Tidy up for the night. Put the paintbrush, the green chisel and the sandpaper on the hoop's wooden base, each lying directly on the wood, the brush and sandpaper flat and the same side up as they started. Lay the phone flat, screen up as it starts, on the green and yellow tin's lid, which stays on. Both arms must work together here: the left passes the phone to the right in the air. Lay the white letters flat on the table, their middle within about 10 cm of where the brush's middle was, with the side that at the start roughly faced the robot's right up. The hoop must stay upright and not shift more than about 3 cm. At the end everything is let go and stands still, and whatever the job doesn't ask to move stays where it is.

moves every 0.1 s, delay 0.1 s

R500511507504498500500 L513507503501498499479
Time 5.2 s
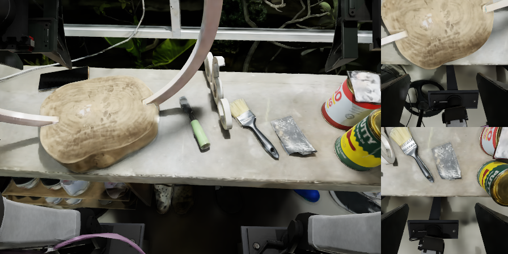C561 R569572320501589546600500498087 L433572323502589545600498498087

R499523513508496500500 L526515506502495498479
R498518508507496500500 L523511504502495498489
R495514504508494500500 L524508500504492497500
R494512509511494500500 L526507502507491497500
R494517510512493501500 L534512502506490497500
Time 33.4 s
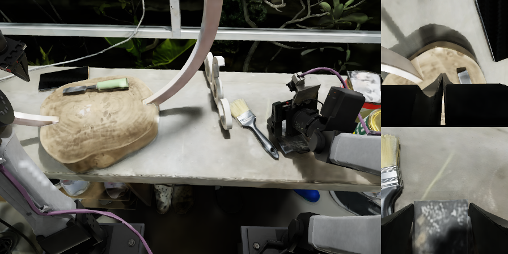C561 R563639337477554581595496530072 L388609346464593507520501598000

R501496503
R501497503
hold
hold
hold
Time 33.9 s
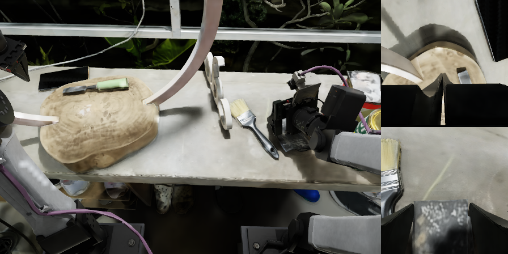C561 R563638338476553581595495531072 L388609346464593507520501598000

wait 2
R501493501502500499490
R501486503505500498490
R502479504507500498490
R502479504507500498490
R494474504506498498490
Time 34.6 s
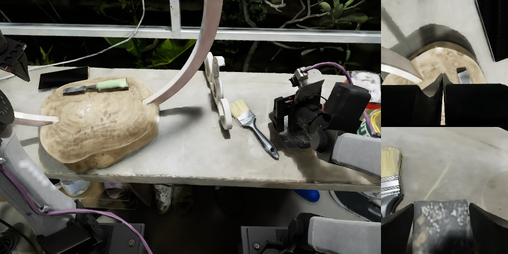C561 R563632339477548585595491531072 L388609346464593507520501598000

R487470503505496498490
R470464502503492499490
R458462500501489499490
R457469498500489499490
R462475498499491500490
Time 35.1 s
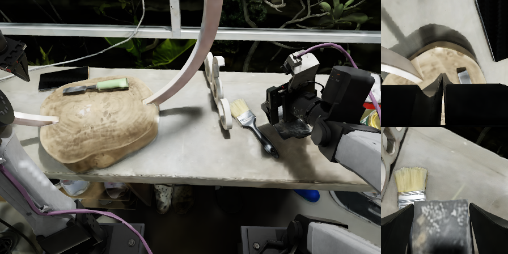C561 R551619339466546582590489543072 L388609346464593507520501598000

R466482496497493500490
R479490498498497500490
R479489497498497500490
R474490495497496500490
R465487494497494500490
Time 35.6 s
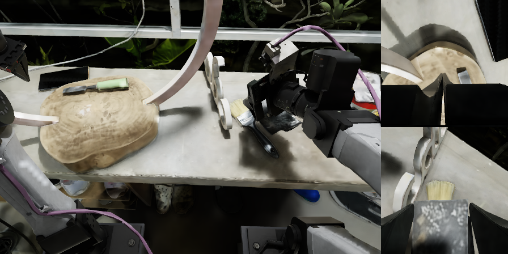C561 R536612336454548575582490557072 L388609346464593507520501598000

R477490497498497500490
R478492496497497500490
R473493494496496499490
R464491493497493499490
R477495497497497499490
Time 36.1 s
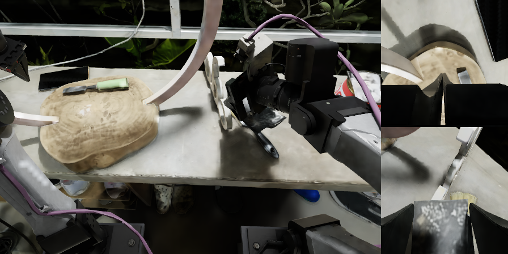C561 R521606333444549567573491567072 L388609346464593507520501598000

R478500497496497499490
R473503495495495499490
R464501493495492499490
R475502496495496499490
R475503498495496498490
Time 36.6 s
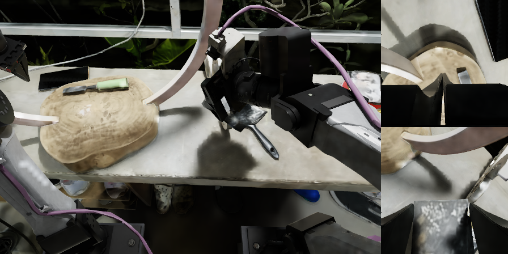C561 R508603330436550558564492577072 L388609346464593507520501598000

R471503497495495498490
R462502496496492498490
R475504497496496498490
R475505499496495498490
R470506500496494497490
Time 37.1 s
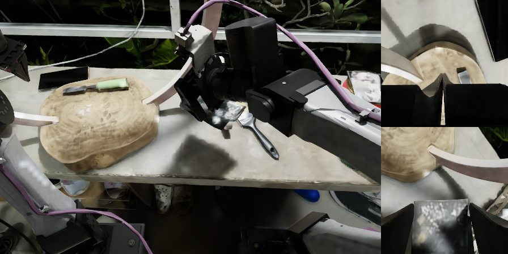C561 R496601328430552550555493583072 L388609346464593507520501598000

R461505499496491497490
R473507499497494497490
R473507500497494498490
R467507501498492498490
R458507500497488498490
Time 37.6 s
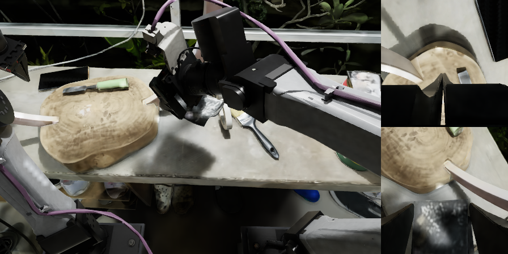C561 R481600328426553540544494590072 L388609346464593507520501598000

R471510499497491497490
R471510499497491498490
R466509500498489498490
R457510501498487498490
R470512499498490498490
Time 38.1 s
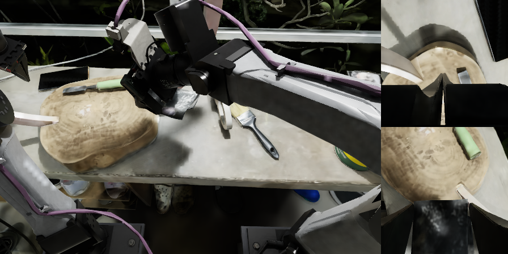C561 R466600329421554529530494595072 L388609346464593507520501598000

R470514499498490498490
R466513500498488498490
R457514501498486498490
R470516499497489498490
R470517499498489498490
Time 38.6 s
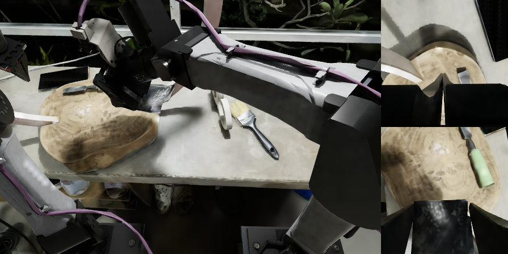C561 R452601330418555516516495599072 L388609346464593507520501598000

R466517500498488498490
R457519500498486499490
R470521497498489498490
R471524497498488498490
R468523499498487498490
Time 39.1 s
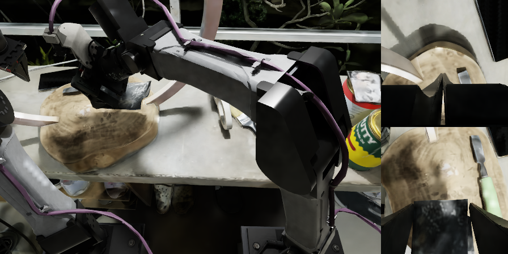C561 R440604330417555504502495600072 L388609346464593507520501598000

R463524500499487499490
R463534497498486499490
R465539497498486499490
R471536497497487498490
R480539498497490497490
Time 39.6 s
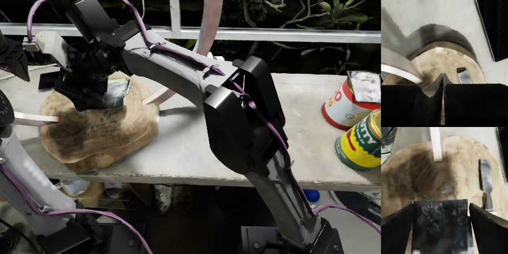C561 R425611332417555491486496599072 L388609346464593507520501598000

R486537499497493498490
R491536499497494498490
R494535498496495497490
R496530497496496497490
R498528497496498497490
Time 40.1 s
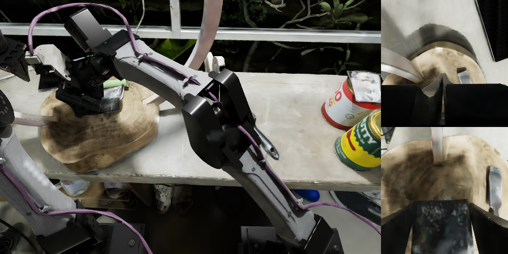C561 R421619333418555484479497598072 L388609346464593507520501598000

R500527497496499497490
R500527497496499496490
R501530496496499496490
R501532497496499496490
R502532496495499495490
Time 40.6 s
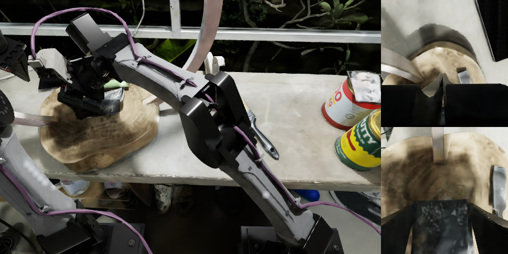C561 R421621333418556484479497598072 L388609346464593507520501598000

R502533496495499495490
R501530496496499496490
R501525496496500496490
R502521496496500497490
R502521496497500497490
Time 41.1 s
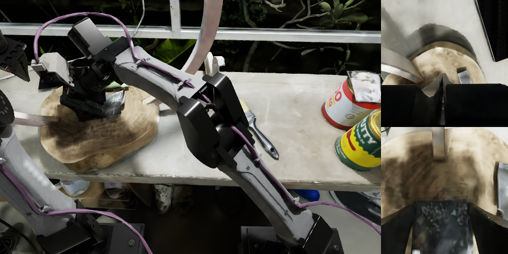C561 R421624333419556483478499598072 L388609346464593507520501598000

R502521496497500497490
R503522495496500496490
R502519496496500496490
R501516496497500497490
R501513497498500498490
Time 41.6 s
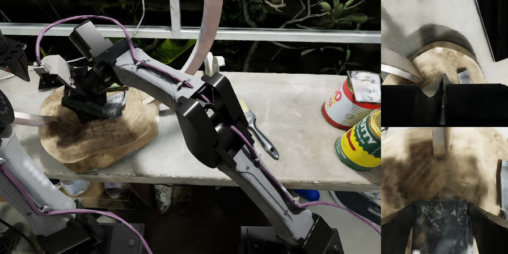C561 R421628332420558482478500598072 L388609346464593507520501598000

R501506497
R501505497
R502504498
R502505498
R502504498498500498517
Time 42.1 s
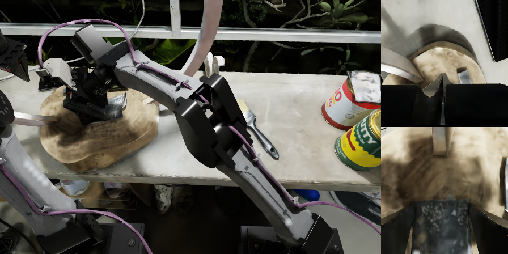C561 R421628332420557482478500598072 L388609346464593507520501598000

R502505498498500498517
R501504498499500499512
R501505502
R501505502
R501505502
R501498502
R500491502502501500500
R500486503503501501500
R500482503503501502500
R499477503504501502500
R499473503504501503500
R503462503505502504500
R507453503506503504500
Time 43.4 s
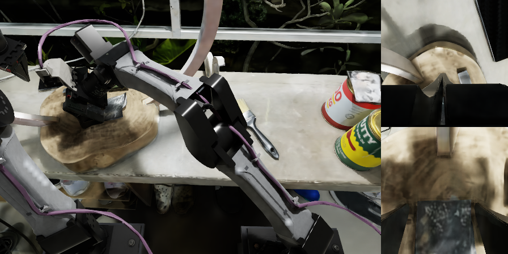C561 R421628331420557480477502597086 L388609346464593507520501598000

R522443502507507504470
R535433503508509504470
R541432504508511504483
R542437507508512505500
R544450511507513504500
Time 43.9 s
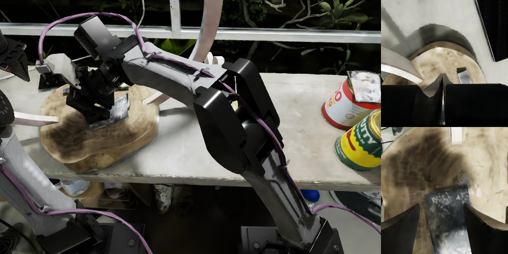C561 R432616326420559487484500599057 L388609346464593507520501598000

R546462511505514502500
R546466509505514502500
R547465507506514502500
R533464509506511503500
R533465510507511504500
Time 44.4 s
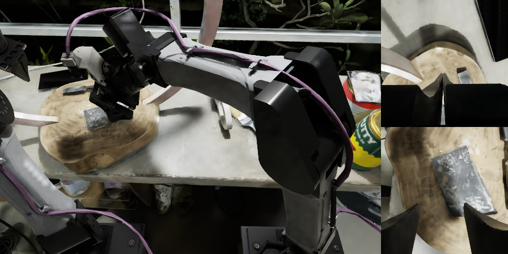C561 R448613325421562498497500600057 L388609346464593507520501598000

R538470508506512504500
R547473505505513503500
R534470509506511504500
R533470509507511504500
R537475507507512504500
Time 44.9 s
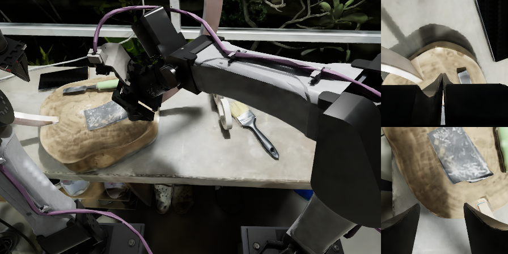C561 R463610324422562508509498600057 L388609346464593507520501598000

R546478505506514503500
R534475508507511503500
R534476509507511504500
R538480508507512503500
R547483507506514503500
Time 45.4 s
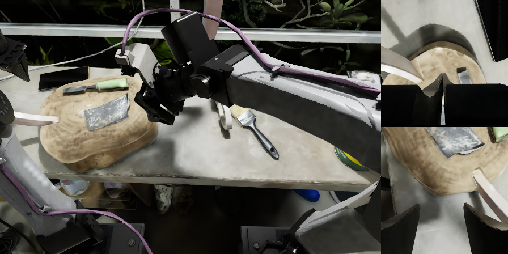C561 R478610322424563519522497598057 L388609346464593507520501598000

R534479509507511503500
R533481510508511504500
R538485509507512503500
R547488508507514503500
R534484509507511503500
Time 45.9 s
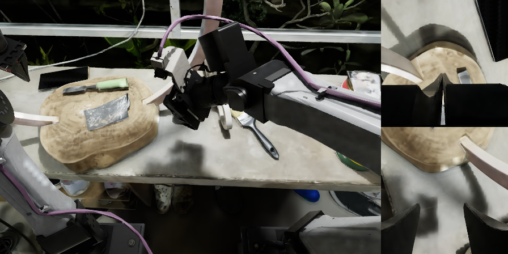C561 R491610322427562529534495594057 L388609346464593507520501598000

R533485509507511503500
R537488510507512503500
R545491510507515502500
R533487509508511502500
R533488509508511502500
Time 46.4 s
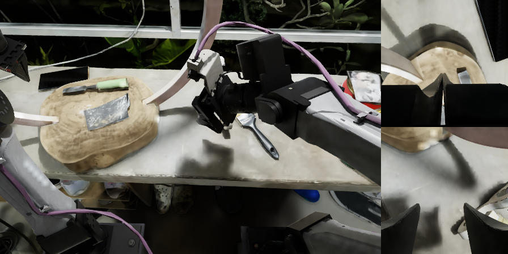C561 R507612323433561542548494587057 L388609346464593507520501598000

R538491510508512502500
R545494510508514502500
R532491508508510502500
R531492507508509501500
R535494508508511501500
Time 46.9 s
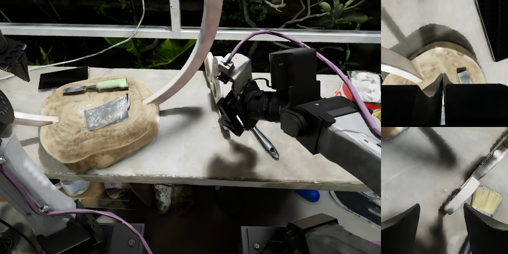C561 R520616324440559553562492578057 L388609346464593507520501598000

R542497509508513501500
R530493507508509501500
R529495507507508501500
R532498508508510501500
R539503508507513500500
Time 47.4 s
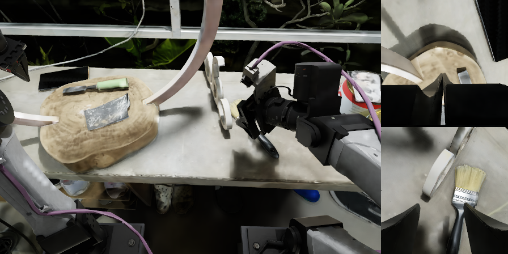C561 R533620326449558563573491568057 L388609346464593507520501598000

R528499505506509500500
R523502507505508500500
R520505510505508500500
R520511509502509500500
R518512506500509500500
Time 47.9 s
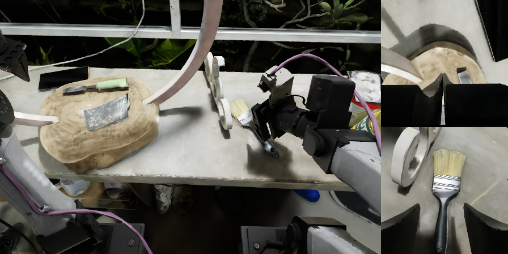C561 R543627328457557570581490557057 L388609346464593507520501598000

R516506507501508500500
R513503506501507499500
R510502506501505499500
R509502505501504499500
R508501506501504500500
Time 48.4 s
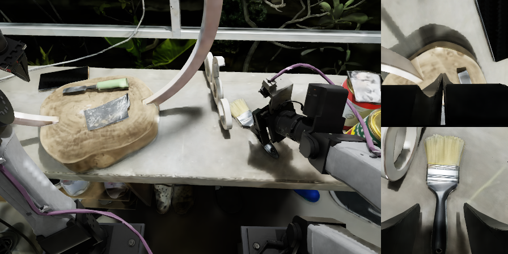C561 R545633327460560570584493554057 L388609346464593507520501598000

R507500506501504500500
R507500506501504499500
R507499506501504499500
R507497506502503499500
R506494507503503499500
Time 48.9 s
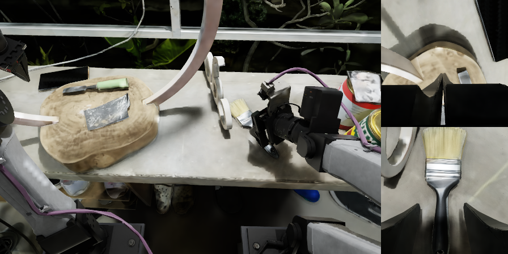C561 R545637327461562568585495553057 L388609346464593506520501598000

R506492507503502499500
R506491507504502499500
R506490507504502499500
R505490507504502499500
R505491507504502499500
R505491507504502499500
R504492506503501500500
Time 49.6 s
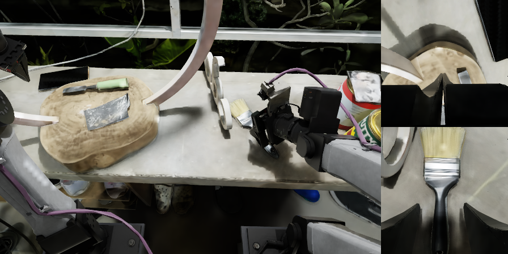C561 R546637327462562569586495552057 L388609346464593506520501598000

R503493504
R501494504
R499494504
R499495503
R499496503
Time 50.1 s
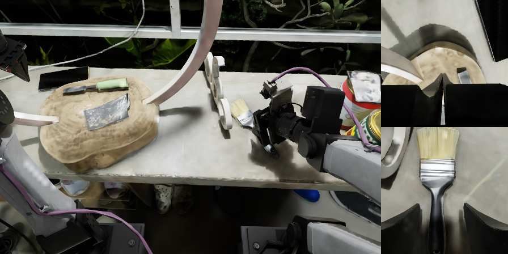C561 R547636328463561570586494550057 L388609346464593506520501598000

R499497502
R499498501
R499499501
hold
hold
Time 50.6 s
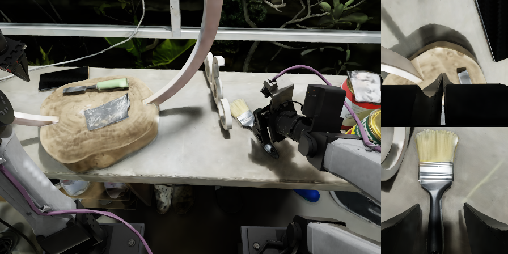C561 R547635329463561571586493551057 L388609346464593506520501598000

hold
hold
hold
R500508498497501500500
R500514496494502500500
R500515496494502500500
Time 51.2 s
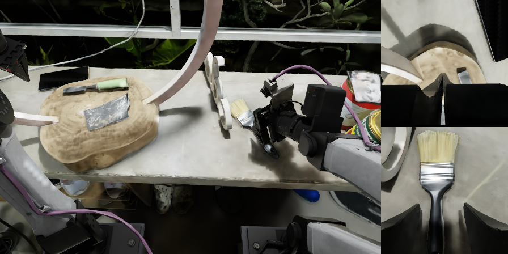C561 R547635329463561570586494551057 L388609346464593506520501598000

R500516495494502500500
R500516495494502500500
R500517495493502500500
R501514496495502500500
R501512496495502500500
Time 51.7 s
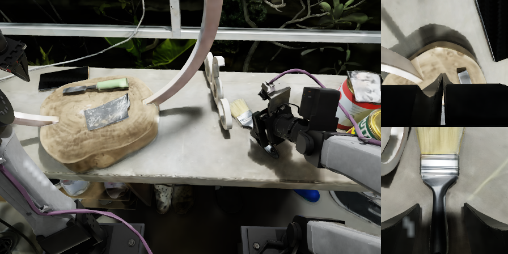C561 R546640327462565566586499551057 L388609346464593506520501598000

R500512496495501499500
R500514495494501499500
R501511496496501499500
R501510496496501499500
R501510495496501499500
